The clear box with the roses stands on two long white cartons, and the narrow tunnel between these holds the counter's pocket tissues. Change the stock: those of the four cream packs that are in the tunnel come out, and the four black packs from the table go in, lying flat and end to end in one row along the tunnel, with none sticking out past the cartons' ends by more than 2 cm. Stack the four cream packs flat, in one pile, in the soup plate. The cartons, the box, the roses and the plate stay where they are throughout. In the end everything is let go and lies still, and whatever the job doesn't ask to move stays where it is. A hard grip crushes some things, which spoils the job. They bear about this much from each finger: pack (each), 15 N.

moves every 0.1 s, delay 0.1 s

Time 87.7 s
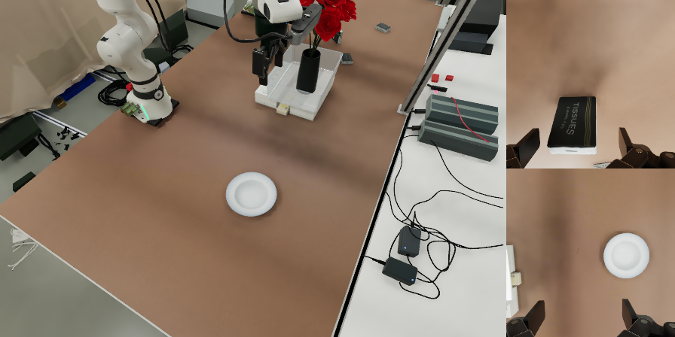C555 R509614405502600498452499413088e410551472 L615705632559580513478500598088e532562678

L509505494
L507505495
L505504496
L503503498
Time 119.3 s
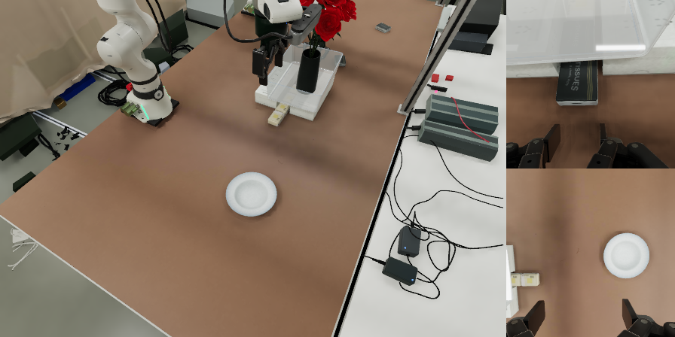C555 R509614405502600498452499413088e410551472 L571714566475583450412502547048e573586681

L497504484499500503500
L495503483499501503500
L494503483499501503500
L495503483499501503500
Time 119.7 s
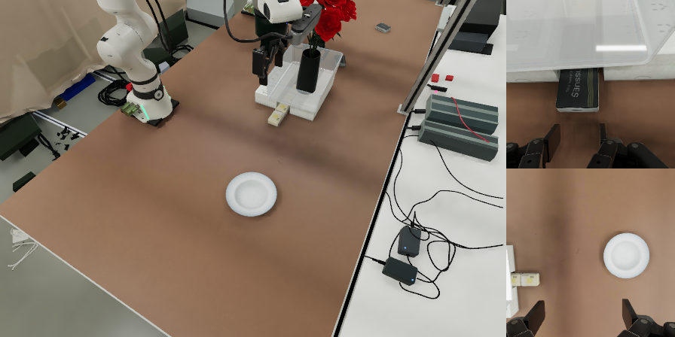C555 R509614405502600498452499413088e410551472 L570714564475583450412502547048e572586680

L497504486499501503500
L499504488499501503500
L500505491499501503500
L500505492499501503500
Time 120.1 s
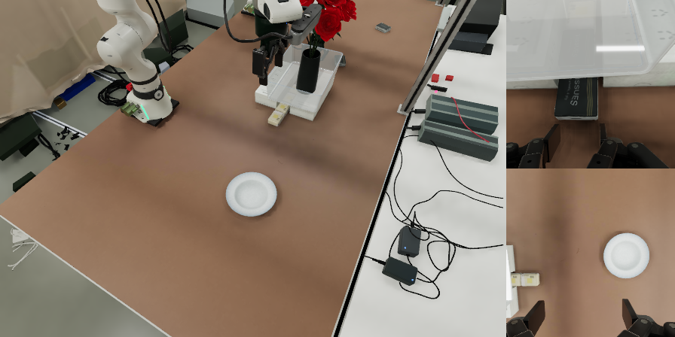C555 R509614405502600498452499413088e410551472 L569714562476583450412502547048e572586679

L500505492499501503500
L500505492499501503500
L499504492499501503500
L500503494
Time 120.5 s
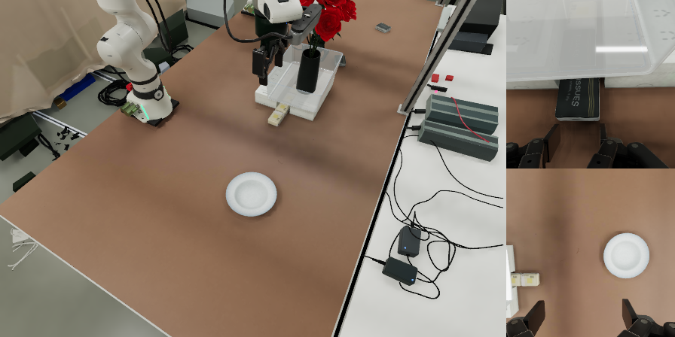C555 R509614405502600498452499413088e410551472 L569715561474583450412500547048e572588678

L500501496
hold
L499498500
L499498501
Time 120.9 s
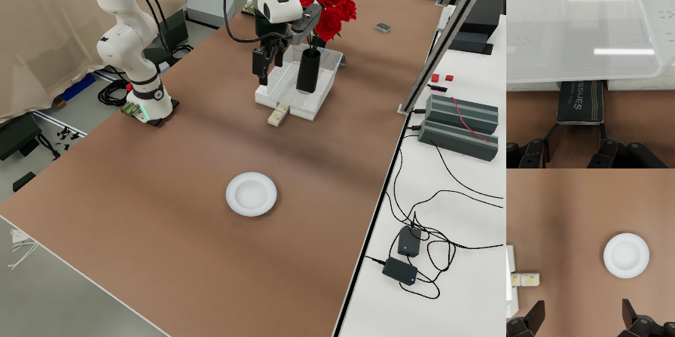C555 R509614405502600498452499413088e410551472 L569716560473582450412499547048e573589678

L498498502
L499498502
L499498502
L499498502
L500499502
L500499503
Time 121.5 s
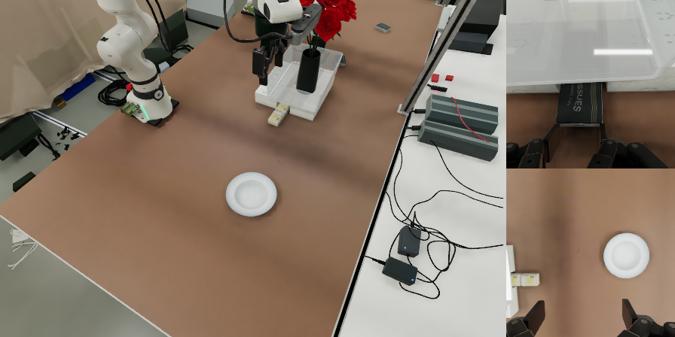C555 R509614405502600498452499413088e410551472 L569715559473582449412500547048e573589678

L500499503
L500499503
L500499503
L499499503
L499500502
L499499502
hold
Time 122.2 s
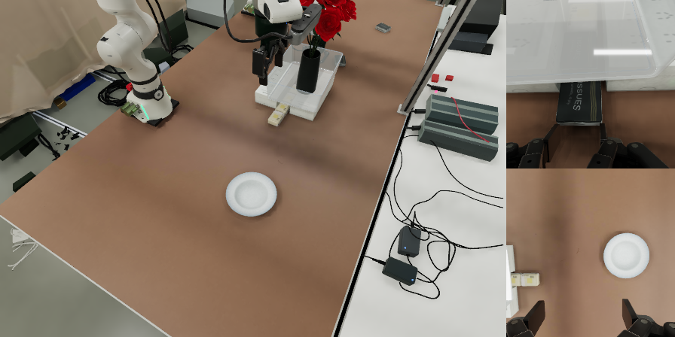C555 R509614405502600498452499413088e410551472 L569715560473582450412500547048e573589678

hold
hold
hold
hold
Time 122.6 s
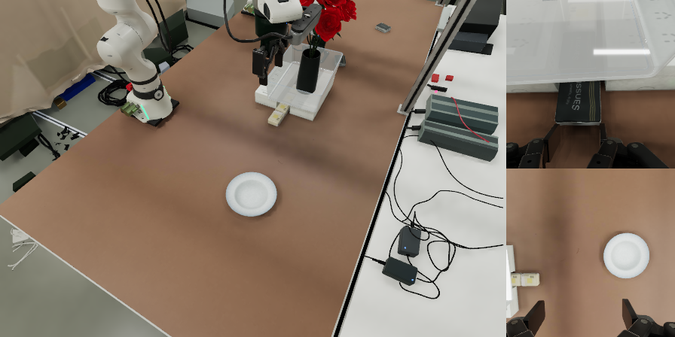C555 R509614405502600498452499413088e410551472 L569715560473582450412500548048e573589678

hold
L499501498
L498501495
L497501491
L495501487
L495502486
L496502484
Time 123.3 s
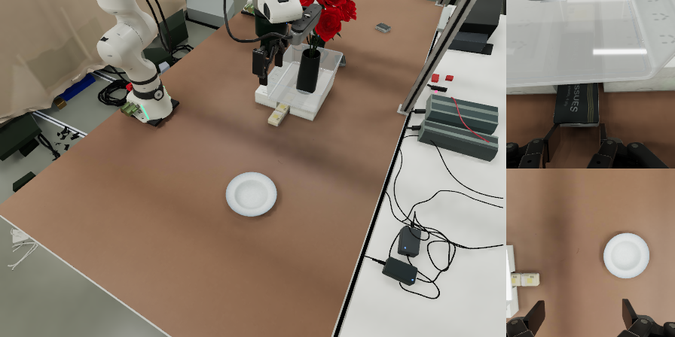C555 R509614405502600498452499413088e410551472 L567715559472582450413500549048e573589678

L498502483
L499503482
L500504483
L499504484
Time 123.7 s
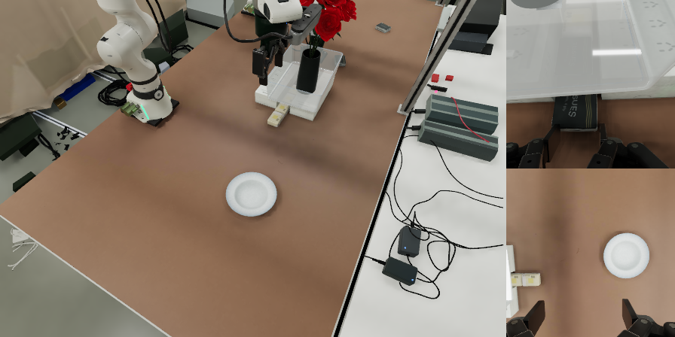C555 R509614405502600498452499413088e410551472 L566714557473582450413501549048e572589676

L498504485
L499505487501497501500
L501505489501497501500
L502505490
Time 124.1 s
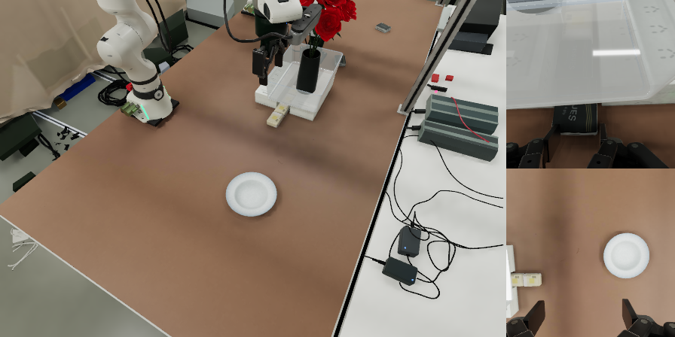C555 R509614405502600498452499413088e410551472 L565714556473582450413501549048e571589675

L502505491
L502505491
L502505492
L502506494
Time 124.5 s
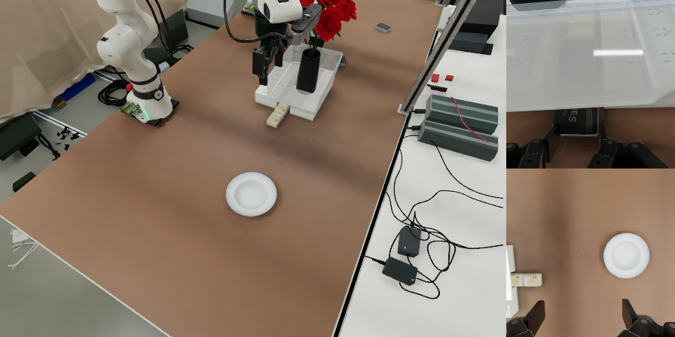C555 R509614405502600498452499413088e410551472 L565714554473582449412501548048e570589674

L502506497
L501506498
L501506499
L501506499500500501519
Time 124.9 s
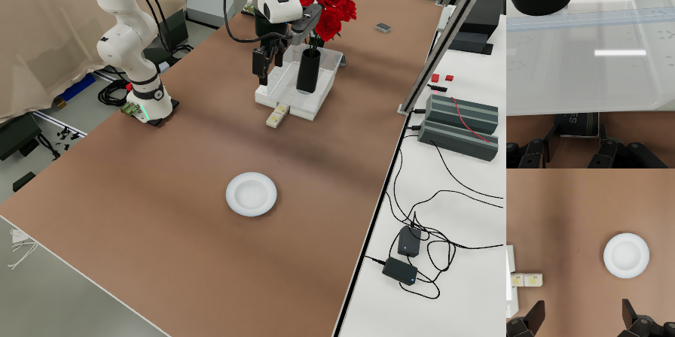C555 R509614405502600498452499413088e410551472 L565713554474582449412501547049e570589674

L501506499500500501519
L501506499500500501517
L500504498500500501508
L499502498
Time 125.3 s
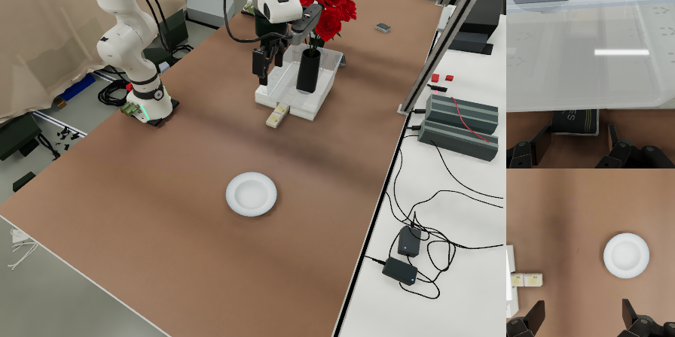C555 R509614405502600498452499413088e410551472 L566715554473582450412500547067e570590673

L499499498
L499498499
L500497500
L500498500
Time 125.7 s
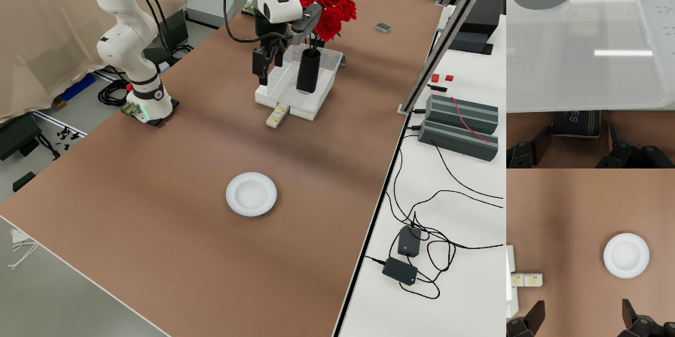C555 R509614405502600498452499413088e410551472 L566715553473582449411500546067e571591673

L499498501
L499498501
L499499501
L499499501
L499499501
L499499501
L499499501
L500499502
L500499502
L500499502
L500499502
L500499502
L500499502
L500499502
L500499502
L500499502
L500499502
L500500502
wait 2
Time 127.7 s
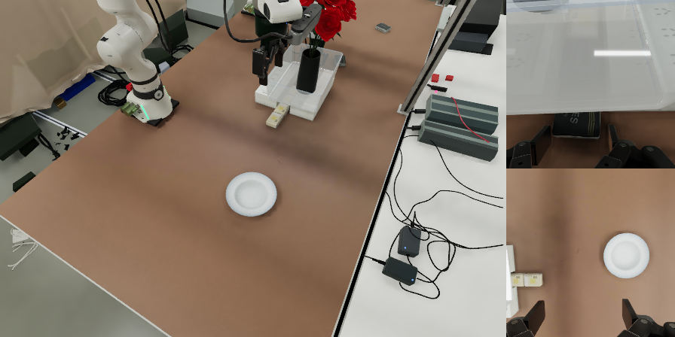C555 R509614405502600498452499413088e410551472 L565715553473582449412500547067e571591673

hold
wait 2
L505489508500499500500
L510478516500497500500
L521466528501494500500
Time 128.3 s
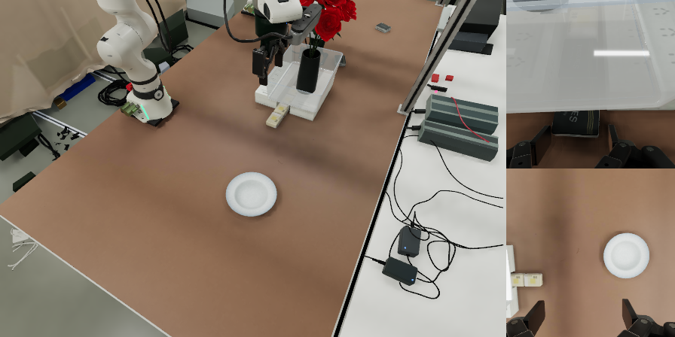C555 R509614405502600498452499413088e410551472 L567712555473582449411500546067e571587677

L528458538501491500500
L533462541502490500500
L533468540502490500500
L531476536502490500500
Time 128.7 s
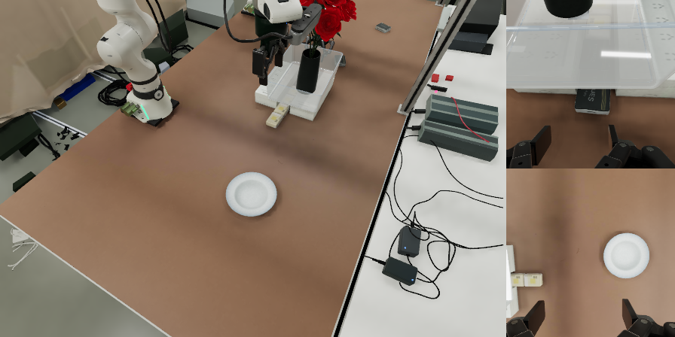C555 R509614405502600498452499413088e410551472 L578702566479582447408501539067e570579686

L532483531502490501500
L533488527501491501500
L535490524501491502500
L537491522500491502521
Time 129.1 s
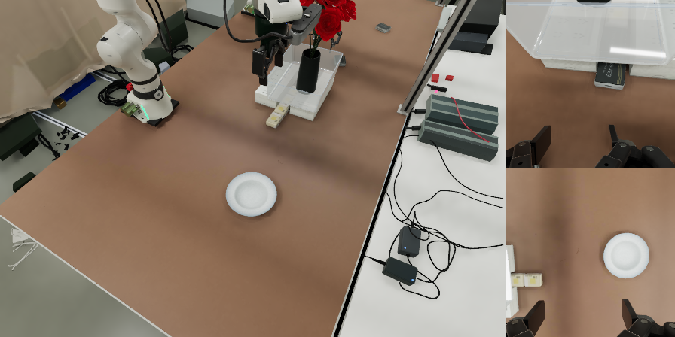C555 R509614405502600498452499413088e410551472 L587699574483583447405501532067e570575693

L539490521500491502521
L539490520499491501519
L539491520499491501509
L539493520499491501500
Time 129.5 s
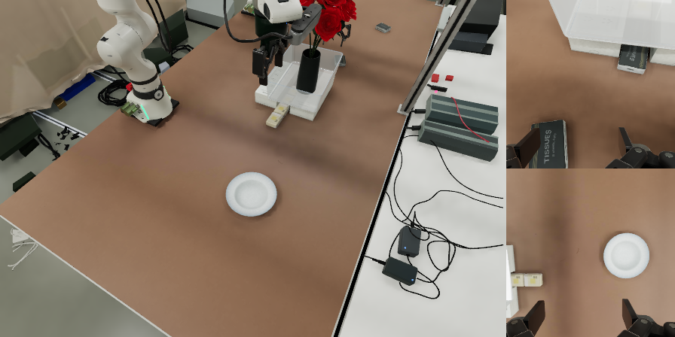C555 R509614405502600498452499413088e410551472 L600697582487583446403500523088e571574698

L532495515499493501500
L527504509499494501500
L522511503499494501500
L518514499498495501500
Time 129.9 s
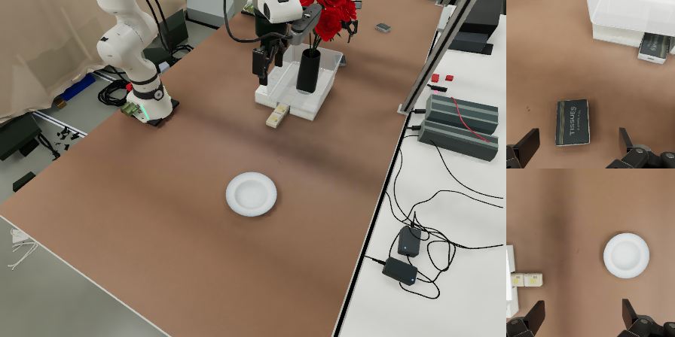C555 R509614405502600498452499413088e410551472 L609698588491583445401500517088e573574701

L514518493498495501500e517519496
L513519489497495500500
L514519487497495499500
L514517486497495499500
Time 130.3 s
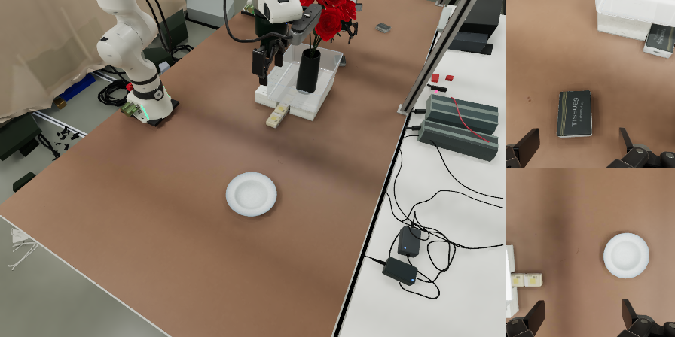C555 R509614405502600498452499413088e410551472 L609702589491583445401499514088e574575702

L513515485498496499500
L513514484498497499500
L513514484498498498500
L512514484498498498500
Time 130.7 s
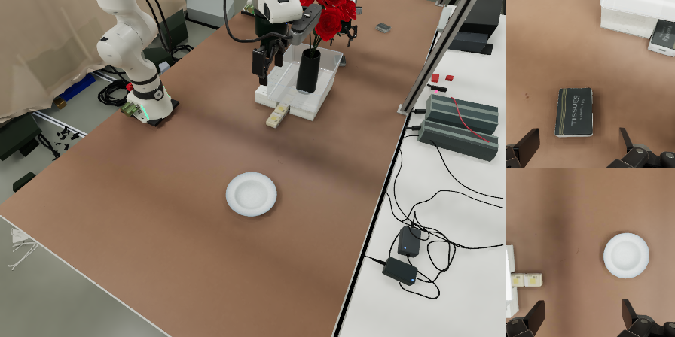C555 R509614405502600498452499413088e410551472 L610705588491583445401498513088e577578701

L512513485498498498500
L512511486498498498500
L512508487498498497500
L512507488499498497500
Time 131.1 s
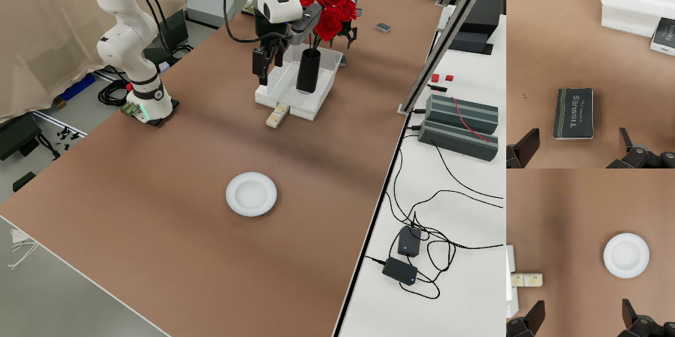C555 R509614405502600498452499413088e410551472 L610707587491582444401498512088e578580700

L512506488499498497500
L511505488499498498500
L509505489
L506504492
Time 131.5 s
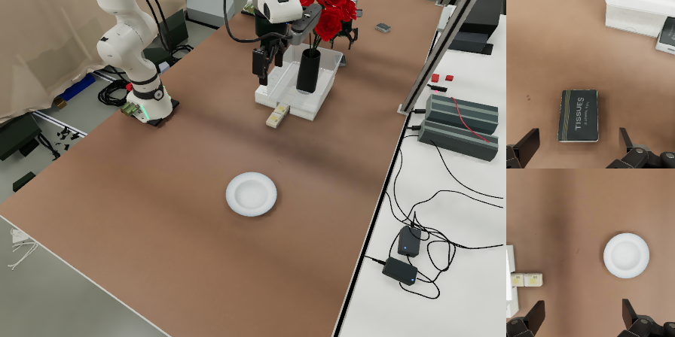C555 R509614405502600498452499413088e410551472 L612707585493582444401500512088e579581699

L504503496
L502501499
hold
L500498502
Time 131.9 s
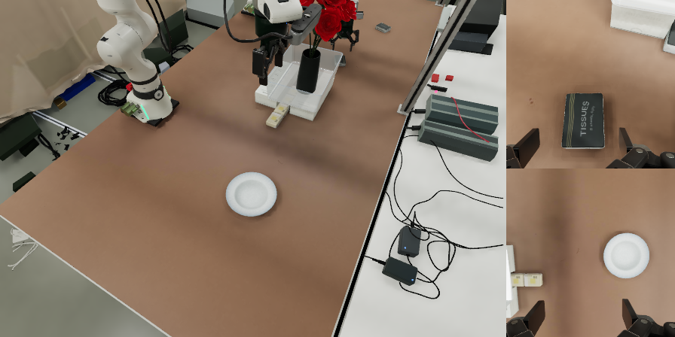C555 R509614405502600498452499413088e410551472 L613708584494582443401500511088e579583698

L499498502
L499498502
L499498502
L499498502
L499498502
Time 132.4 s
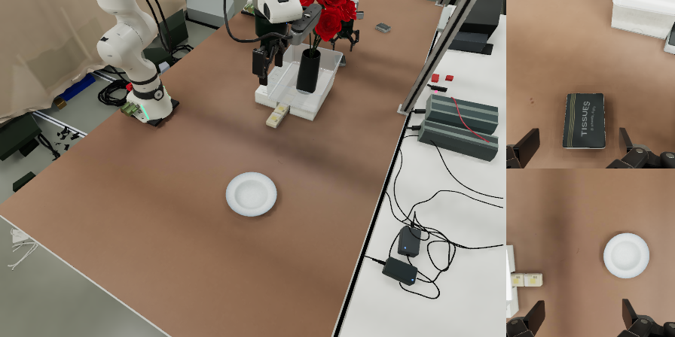C555 R509614405502600498452499413088e410551472 L613708584494582443401500511088e579583698

L499498502
L499498502
L499498502
L499498502
L498499502
L498499502
L497500502
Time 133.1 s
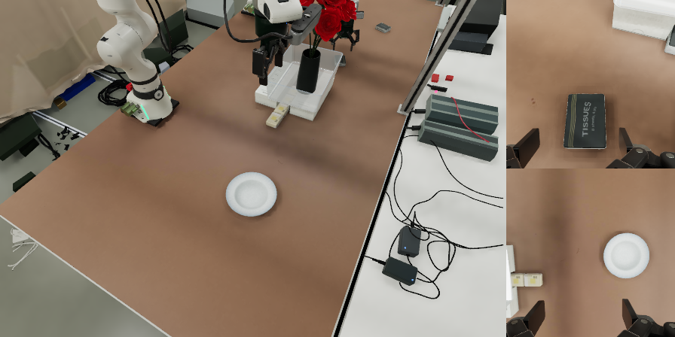C555 R509614405502600498452499413088e410551472 L613708584494582443401500510088e579583698

L497500502
L497500502
L498500502
hold
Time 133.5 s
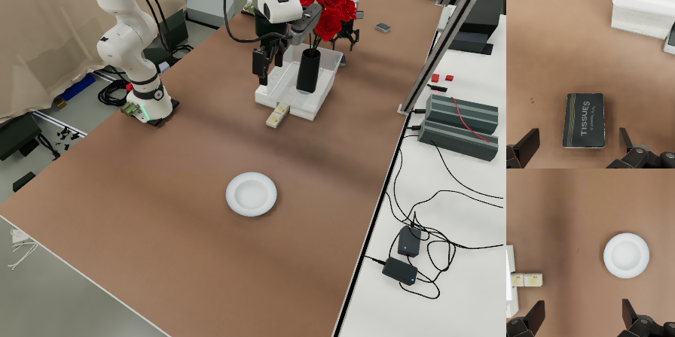C555 R509614405502600498452499413088e410551472 L613708584494582443401500511088e579582698

hold
hold
hold
hold
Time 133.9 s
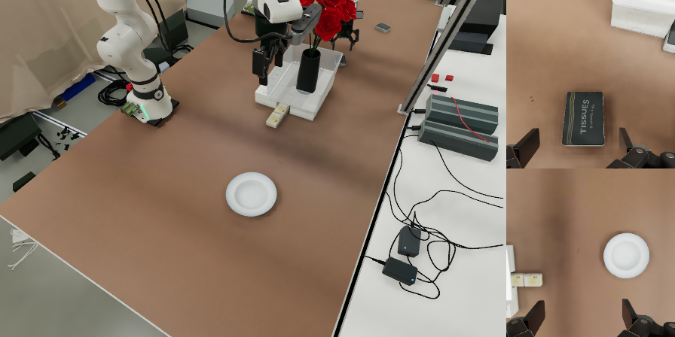C555 R509614405502600498452499413088e410551472 L612708585494582443401500511088e579582698

hold
L499505497
L499510497
L499512496
L499515495
L500517494
L501518493
L503516493
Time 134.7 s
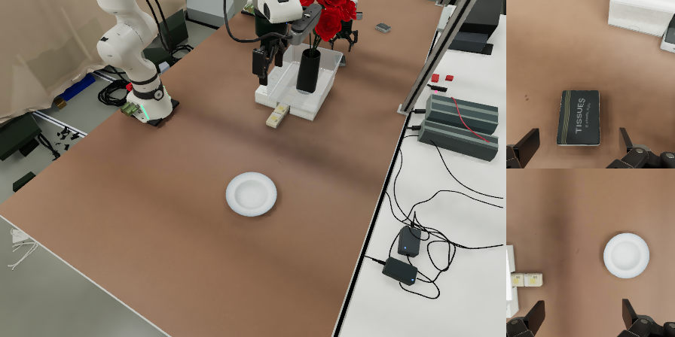C555 R509614405502600498452499413088e410551472 L611710585492582444401498511088e580583698

L505516491
L506516490
L508516490499500497500
L509514490499500497500
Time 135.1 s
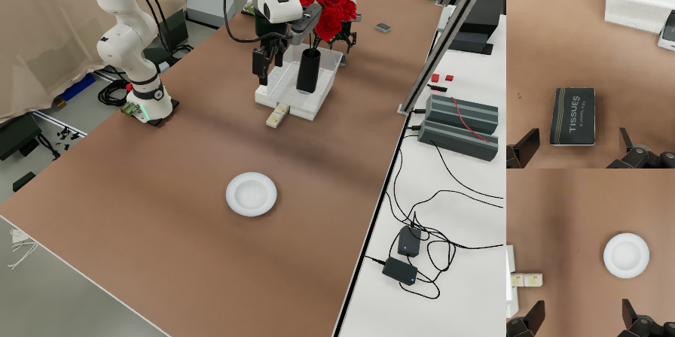C555 R509614405502600498452499413088e410551472 L610712585491582444401497511088e581585698

L509513490499500497500
L510511490499500497500
L510510491499500497500
L510510491499499497500
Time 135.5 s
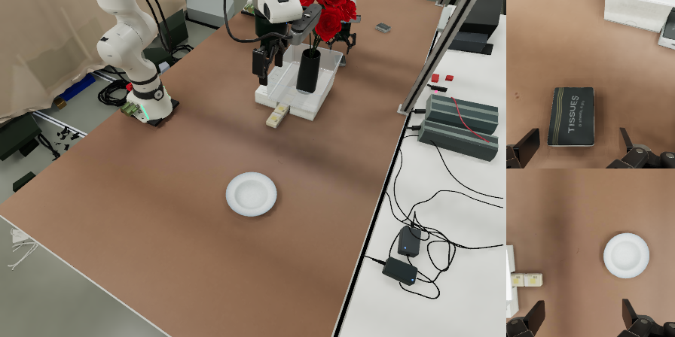C555 R509614405502600498452499413088e410551472 L610713585491582444401497511088e581586697

L509510491499499497500
L507509492
L505507494
L503504497
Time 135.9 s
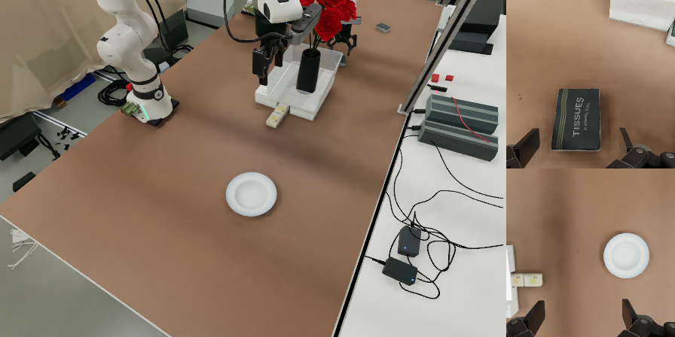C555 R509614405502600498452499413088e410551472 L611715583493582443401499511088e582587696

L502501499
hold
L500498501
L499498502
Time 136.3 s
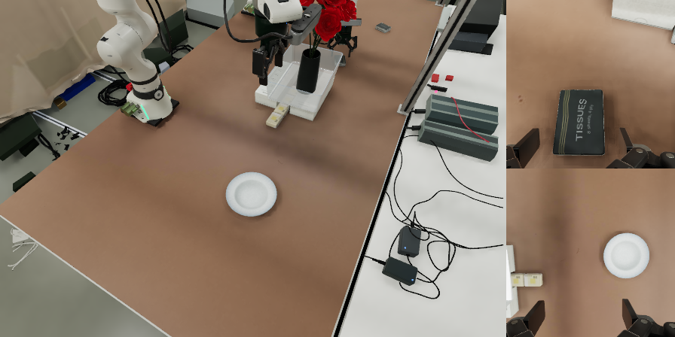C555 R509614405502600498452499413088e410551472 L612716582494582443401500511088e583589695

L499498502
L499498502
L499498502
L499498502
L499498502
L499498502
L499498502
L499498502
L499498502
L498499502
L498499502
L497500502
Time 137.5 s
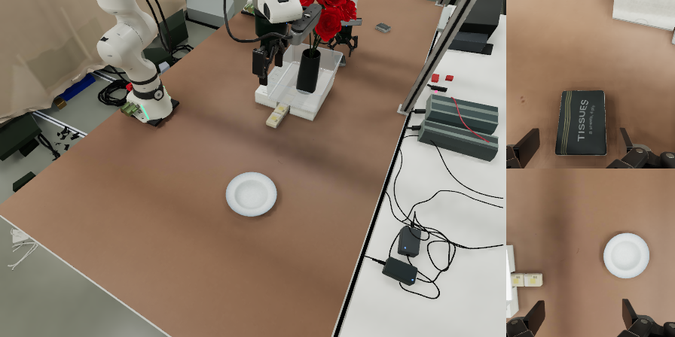C555 R509614405502600498452499413088e410551472 L613715582494582443401500511088e582588696

L498500502
L498500502
L499500501500500501461
L499499500500500501461
L499499499500500501463
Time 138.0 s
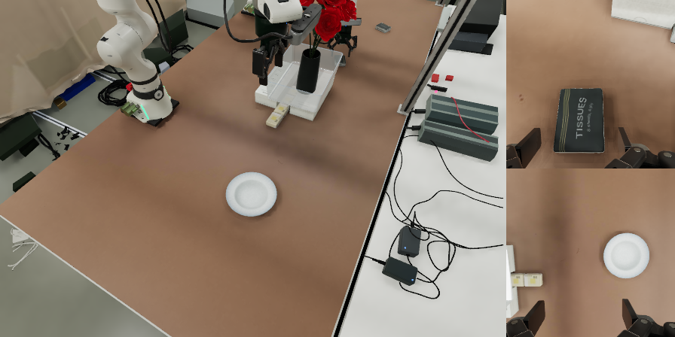C555 R509614405502600498452499413088e410551472 L612715583494582443401500511072e582588696

L499499499500500501473
L499499499500500501482
L499500499500500501491
hold
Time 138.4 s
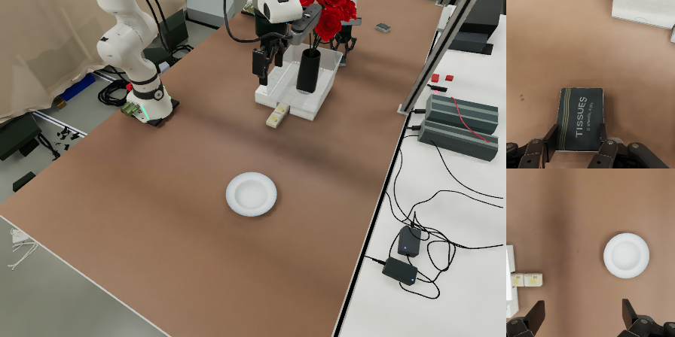C555 R509614405502600498452499413088e410551472 L612715583494582443401500511049e582588696

hold
hold
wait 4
L500492499
L500485499
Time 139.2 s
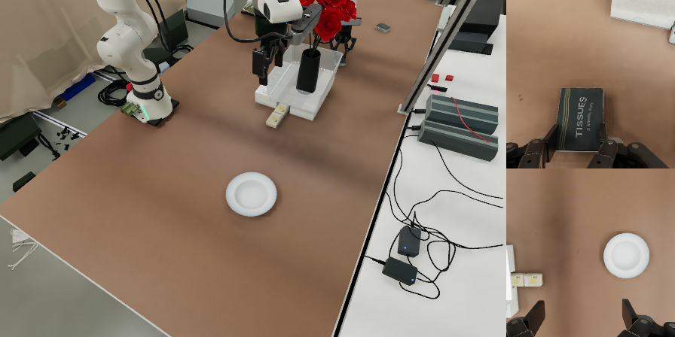C555 R509614405502600498452499413088e410551472 L612715583493582443401499511049e582587696

L501474499
L501465500
L501471502
L500481504
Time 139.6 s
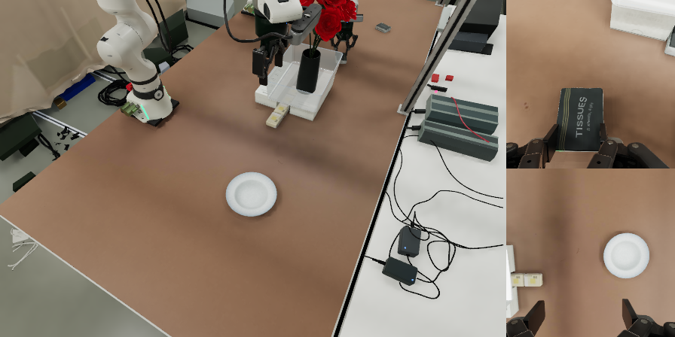C555 R509614405502600498452499413088e410551472 L612707581493582443401499511049e579584696

L499492506
L498499506
L499501505
L500501504
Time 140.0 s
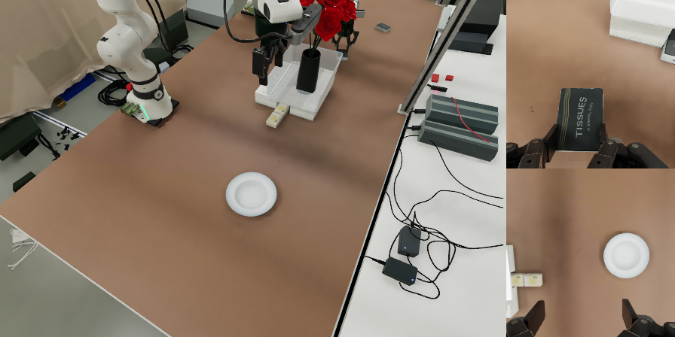C555 R509614405502600498452499413088e410551472 L612706582493582443401499511049e578581697

L501499503
L501498501
L501498500
hold
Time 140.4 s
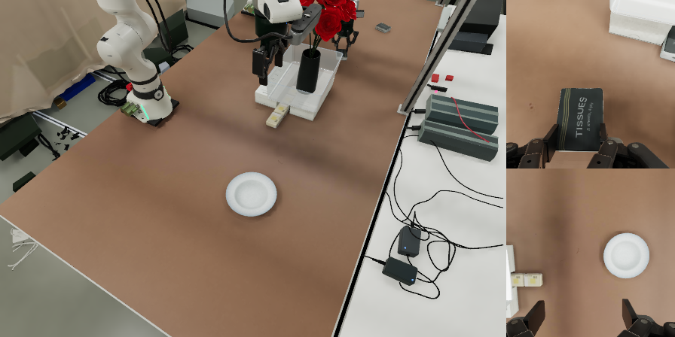C555 R509614405502600498452499413088e410551472 L612706583493582443401499511049e578581697

hold
hold
hold
L490494499500503499500
L478487499500506499500
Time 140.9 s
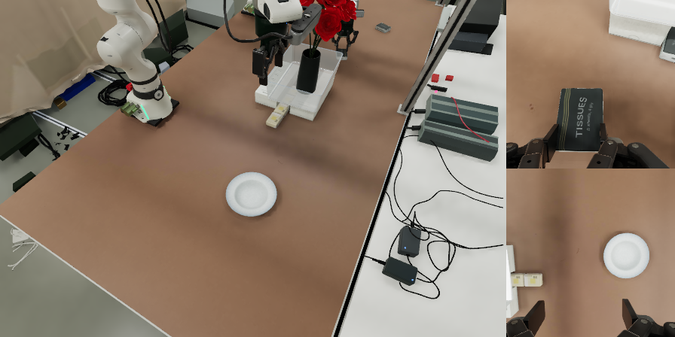C555 R509614405502600498452499413088e410551472 L611705582492582443401499512049e577580698

L465492499500510499500
L457499501501513499500
L453508502501515498500
L465509503501513498500
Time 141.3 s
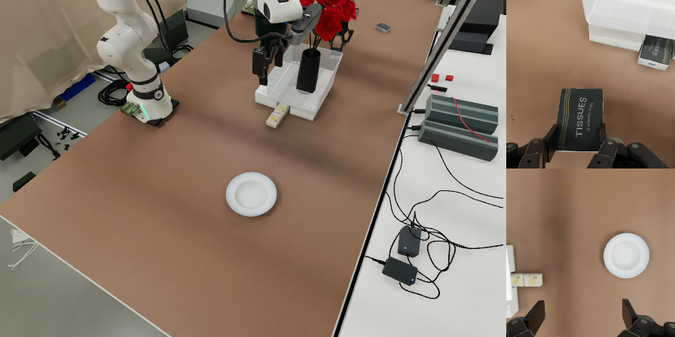C555 R509614405502600498452499413088e410551472 L598704581487582445402498521049e576578698

L466511501501513498500
L465512499500514498500
L459514496499515498500
L469512495499512499500
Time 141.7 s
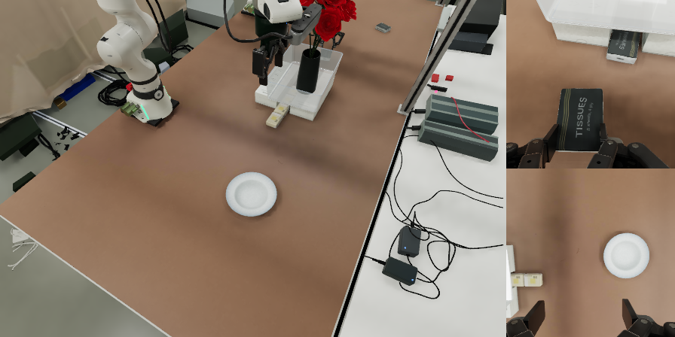C555 R509614405502600498452499413088e410551472 L589706582482583447405499530049e575578697

L470516486499513499500
L472519477498514499500
L478518477498512499500
L483520473498511499500
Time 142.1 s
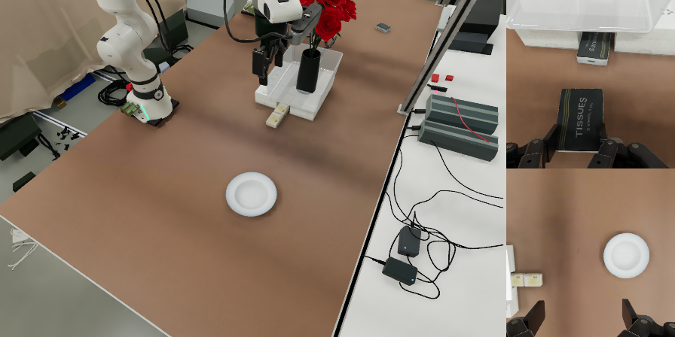C555 R509614405502600498452499413088e410551472 L578709580477583449408499539049e575580694

L489521470497510500500
L492520466498508500500
L493519463498506500500
L493516463498505500500
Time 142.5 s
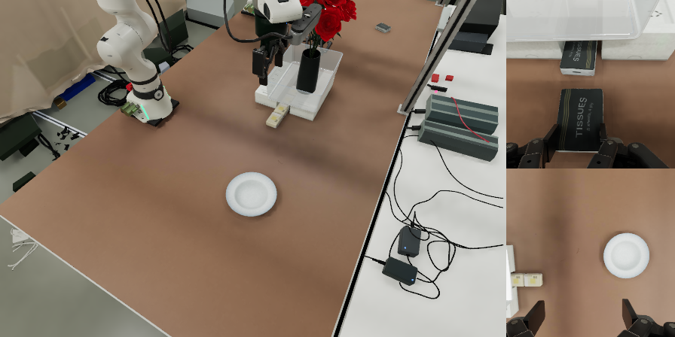C555 R509614405502600498452499413088e410551472 L574712574474583450410499544049e576583689

L493512465499504500500
L495510469
L499509477
L499508481
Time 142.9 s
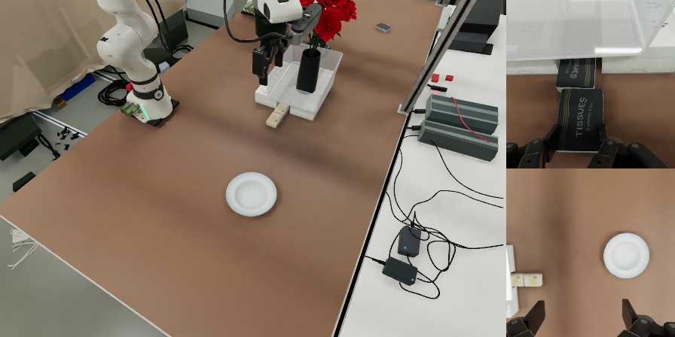C555 R509614405502600498452499413088e410551472 L571713567474582449411500546049e575586684

L499508483
L498508483
L497508483
L496508483
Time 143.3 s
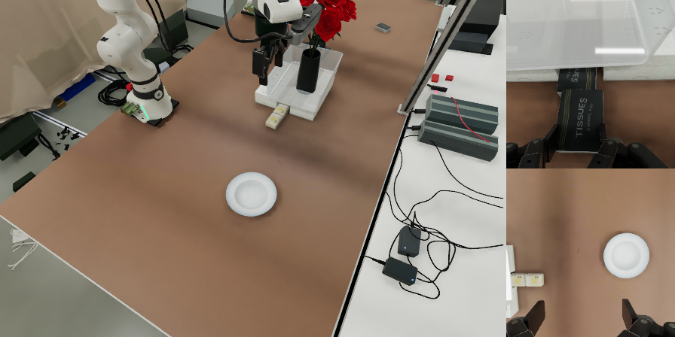C555 R509614405502600498452499413088e410551472 L570713565474582449411500546049e574586682

L496508483
L497509484
L499509487
L500509489
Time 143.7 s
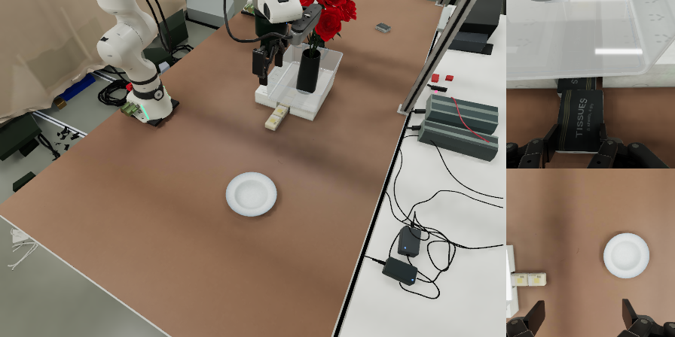C555 R509614405502600498452499413088e410551472 L568713562474582449411501546049e573586680

L501510491
L502510491
L502510491
L501508491
